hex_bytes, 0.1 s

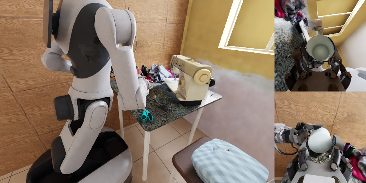R -81 275 930, -48 -34 81, 88 -18 45, 73. L -80 275 934, 98 -16 11, -15 -98 -9, 79. Camera 467, 0 48 88, 100 -1 0

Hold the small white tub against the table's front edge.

8008008008008008006EA800800800800800800682
